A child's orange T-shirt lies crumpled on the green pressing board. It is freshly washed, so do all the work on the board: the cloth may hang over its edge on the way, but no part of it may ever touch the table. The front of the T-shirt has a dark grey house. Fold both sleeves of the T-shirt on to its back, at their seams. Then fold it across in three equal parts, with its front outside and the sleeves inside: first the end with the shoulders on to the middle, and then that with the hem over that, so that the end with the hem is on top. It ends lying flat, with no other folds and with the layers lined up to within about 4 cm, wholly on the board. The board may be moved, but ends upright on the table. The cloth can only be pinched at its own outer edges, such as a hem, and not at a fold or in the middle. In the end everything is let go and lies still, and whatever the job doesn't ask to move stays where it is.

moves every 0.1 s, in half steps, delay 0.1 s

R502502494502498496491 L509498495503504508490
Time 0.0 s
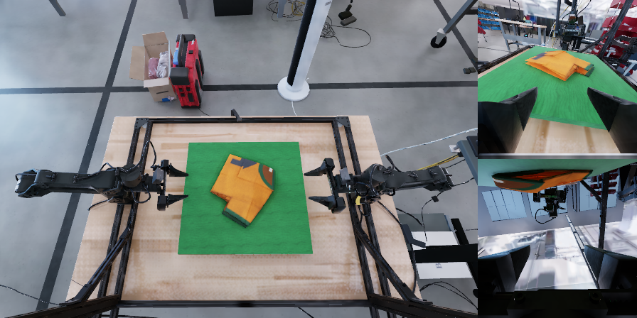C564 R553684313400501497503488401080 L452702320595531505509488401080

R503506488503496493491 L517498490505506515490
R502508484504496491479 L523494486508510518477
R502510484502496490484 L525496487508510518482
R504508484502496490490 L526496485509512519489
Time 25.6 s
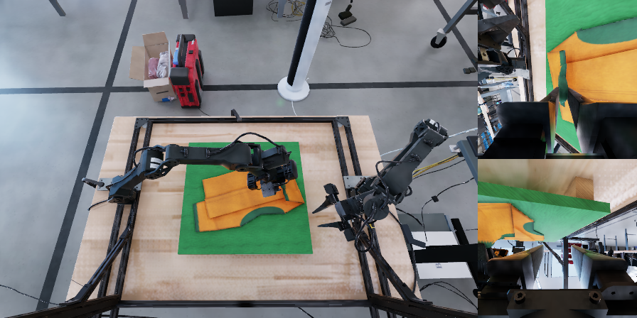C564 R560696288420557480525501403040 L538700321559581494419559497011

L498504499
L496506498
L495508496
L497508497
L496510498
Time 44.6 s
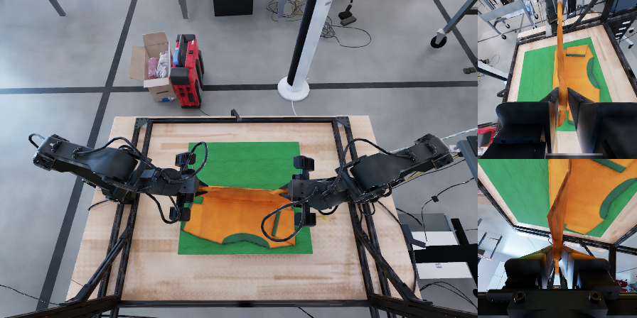C564 R527661303436574519496521402012 L475662305566574512494521402012

R503494529493500501490 L502494527494500500490
R503496525 L502496522
R503496523496498500490 L502498522495500502490
R504498526494498500490 L503498525493500501490
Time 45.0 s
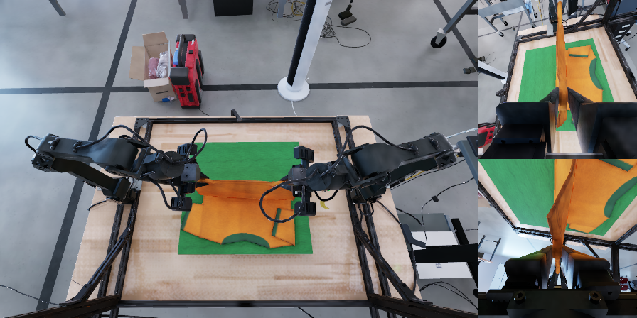C564 R528660308435574516495518402012 L476661310566575509494517402012

R503498529494498500490 L503498529491500501490
R503496529494500500490 L502498527493500501490
R503496529494500500490 L502498527494500500490
R503496529493498501490 L502496527494500500490
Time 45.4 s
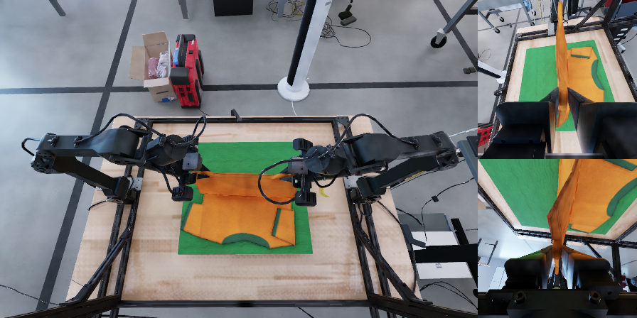C564 R528660314436576512496512401012 L476660316565576505495512401012

R503496529493498501490 L502498527493500501490
R502498522 L502498522493500501490
R502502522496500500490 L501504524
R503506525 L503506525
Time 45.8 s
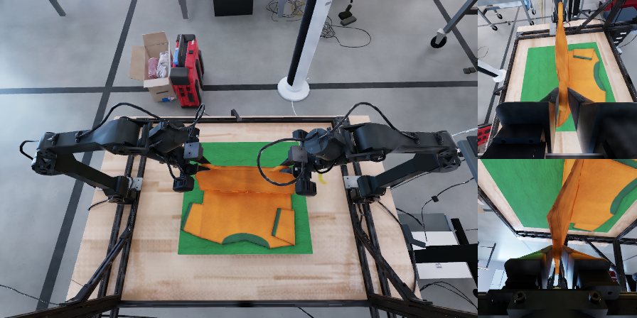C564 R529660319435576509496509400012 L477660321565576502495507400012

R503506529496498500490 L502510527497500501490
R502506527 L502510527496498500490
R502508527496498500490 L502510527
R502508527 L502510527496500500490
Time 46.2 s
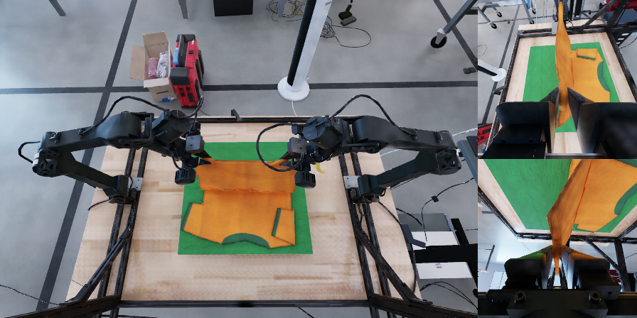C564 R529661325435576507496506400012 L477661326565576502496505400012

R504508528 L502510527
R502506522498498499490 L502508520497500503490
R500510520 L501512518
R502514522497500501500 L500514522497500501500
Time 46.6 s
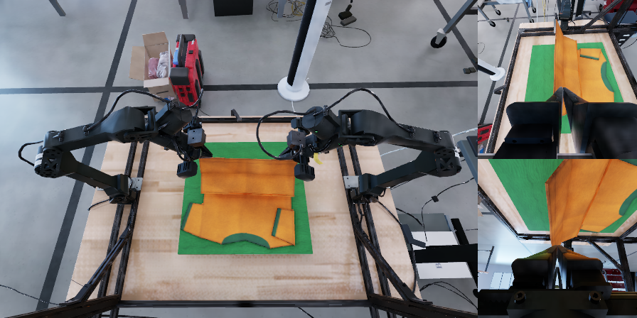C564 R530662330435576505497504400000 L477663331565576500496503400000

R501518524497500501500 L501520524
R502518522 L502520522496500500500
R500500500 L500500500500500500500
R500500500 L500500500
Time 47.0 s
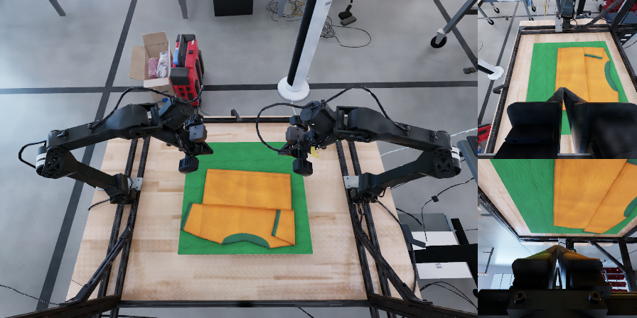C564 R530665333435576504497502400000 L478665334565576498496501400000

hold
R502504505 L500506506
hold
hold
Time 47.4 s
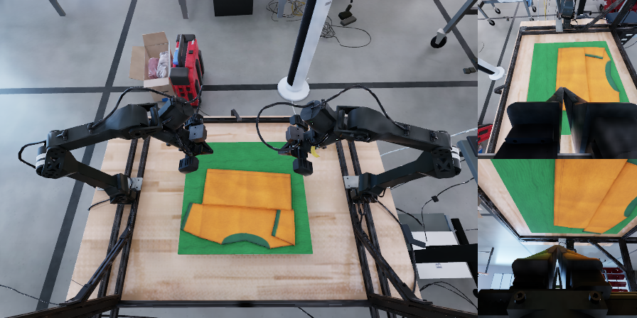C564 R530665333435576504496502400000 L478665335565576499496503400000

hold
R502512501500500500525 L500514500497500501525
R502524501500502500525 L500526500497502501525
R502532501498502499520 L502530501497502501519
R504530502 L501530503
R503520499 L500518500
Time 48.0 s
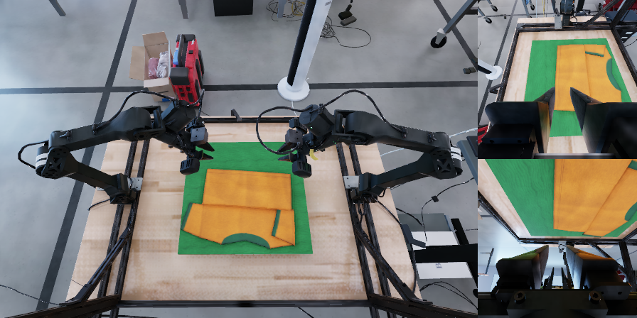C564 R530670333435576504496502400026 L478671335565576498495501400023

R502520501500500500514 L499520502500500500516
R504524502500500500514 L502524501500502500516
R504530500499502497509 L502530501499502502510
R504530500 L501530503
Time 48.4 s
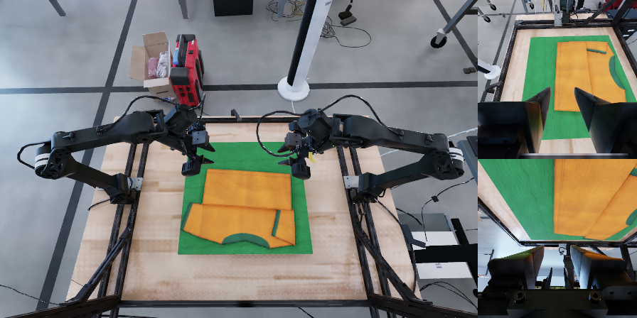C564 R531675334436576504496501400039 L478675335564576497495501400039

R504530502 L501530503
R503530499 L501530503
R504530500 L501532503
R504526500 L500526500499502502500
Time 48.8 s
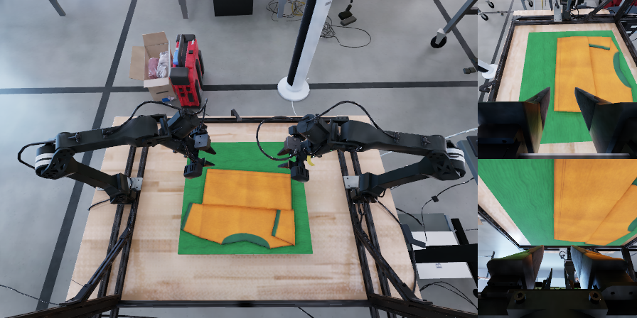C564 R532681334436577504495501400040 L478682336564577497495500400039

R504524502 L500524500
R502526501498502499500 L501526503
R504530502 L501530503497502501500
R504530502 L501530503
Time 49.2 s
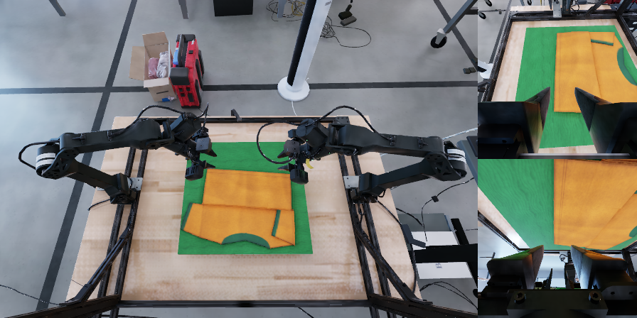C564 R532686334436577504494501400040 L478687336563577496494500400039

R504530502 L501530503
R503530499498502499500 L501530503
R503530499 L499530502
R504524502 L502526501
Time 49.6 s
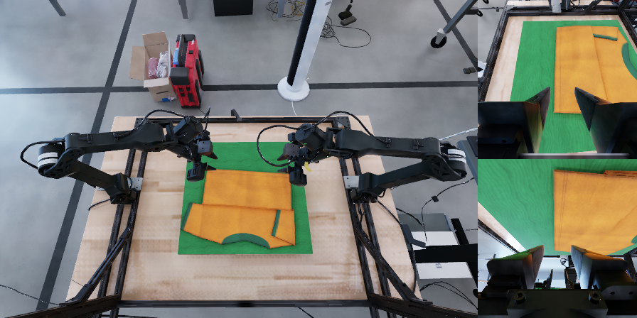C564 R533692334437577504493500400040 L478693336563577495493499400039

R504526502 L502526501499502502500
R504528502 L501528503
R504530500499500497500 L501530503
R503530499 L501528503
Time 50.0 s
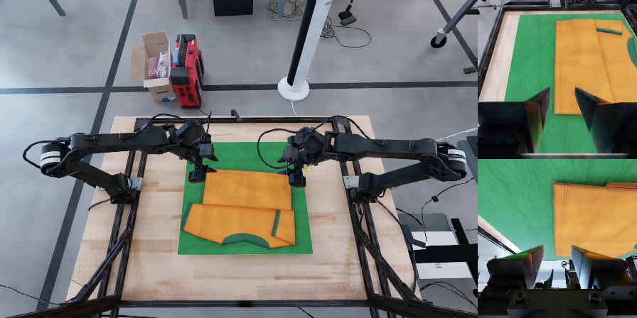C564 R534697334437577504493499400040 L478698337562578494492498400039

R503528499 L501526503499502502500
R504526500 L501524503
R504522500 L501522503
R502520501 L502520501
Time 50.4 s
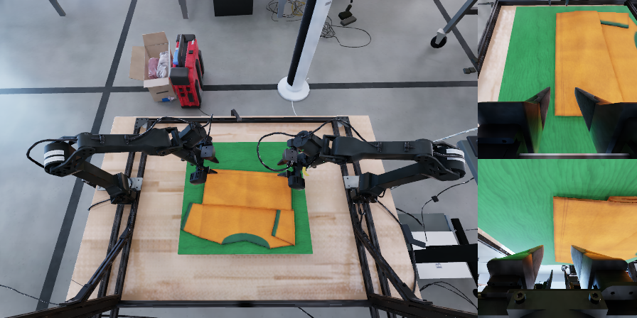C564 R535702334437578504493499400040 L478703337562578493492498400039

R502518501498502499500 L499514502
R504514500 L501512503
R506512500 L503512503
R506512502 L502512505
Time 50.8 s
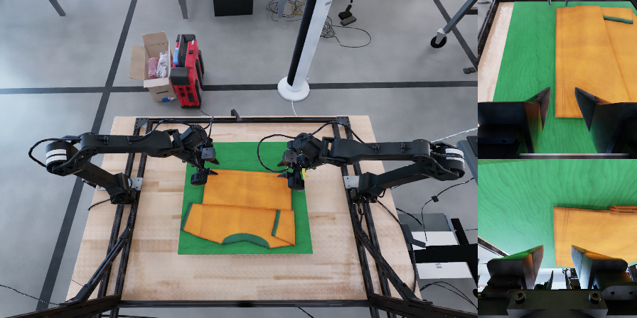C564 R535705334438578504492499400040 L478705337562578493491498400039

R506510502 L502510505
R506508502 L502508505
R506508500 L503508503
R506508500 L501510503
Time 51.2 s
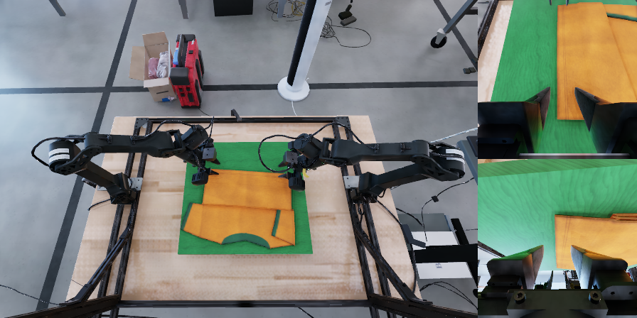C564 R536707335438578504492498400040 L479708338562578493491498400039

R504506502 L501508503
R502506501 L502506501
R501510498 L500510500
R501512498 L500510500
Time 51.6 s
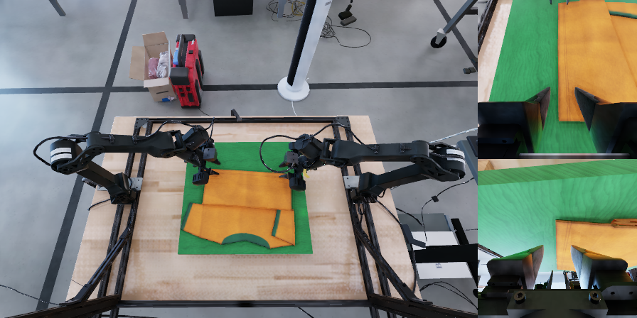C564 R537708335438578504492498400040 L479709339562578493491498400039

R500510500 L499510502
R500510500 L500510500
R500512500 L500512500
R502508501 L500508500
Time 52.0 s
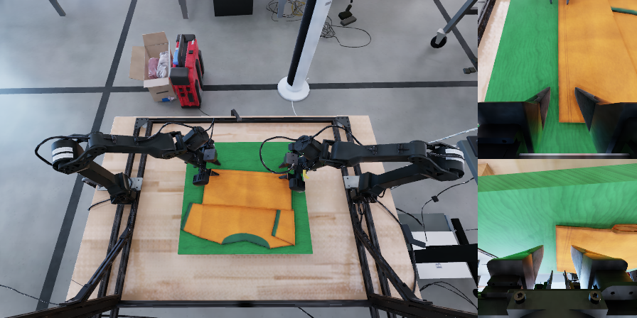C564 R537710335437578504492498400040 L479711339562578493491498400039

hold
hold
hold
hold
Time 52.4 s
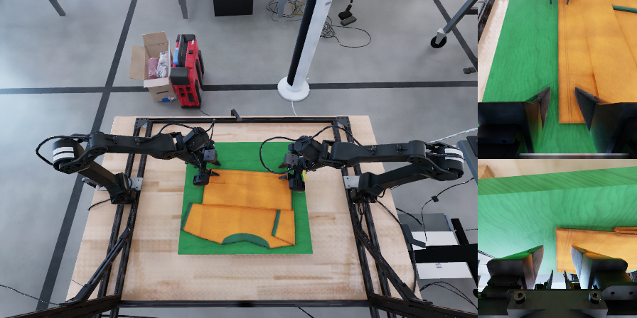C564 R537711335437578504492498400040 L479712339562578493491498400039

R501500498501500498461 L500500500500500500461
R501500498502500501461 L500498500500500500461
R500500500502500501474 L500500500500500500473
R498498499500500500490 L500500500500500500489
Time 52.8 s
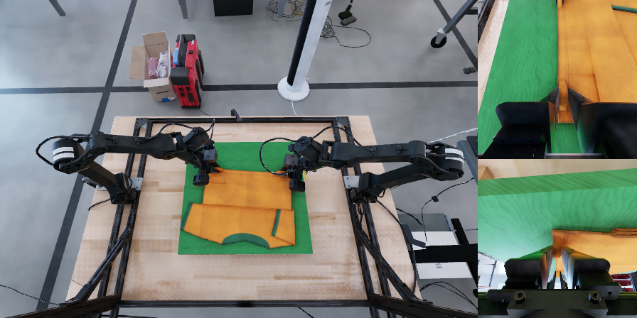C564 R537711335437578504492499400012 L479712339562578493491498400012

R500500500500500500490 L500498500500500500489
R501500498500500500490 L500498500500500500489
hold
hold
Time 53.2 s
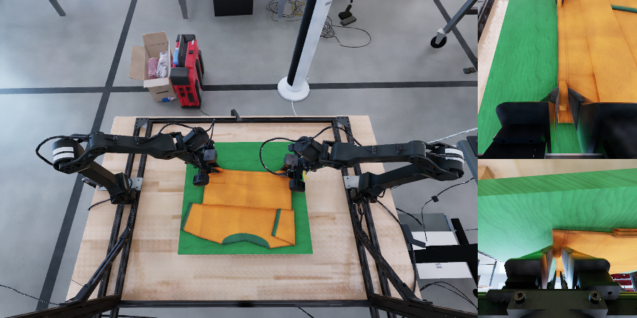C564 R537711335438578504492499400012 L479712339562578493491498400012

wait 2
R501488498 L499488497
R500476496 L498478495
R500470494 L499470493
R500478494 L500476496
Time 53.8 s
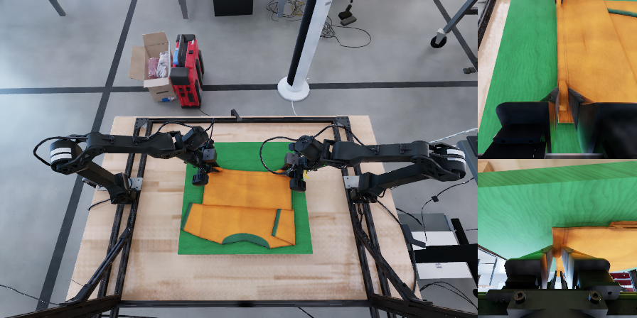C564 R537708334438578505492499400012 L479709338562578493491498400012

R500478494 L498476495
R500474494 L498474495
R499470491 L498470495
R501470492 L499470493
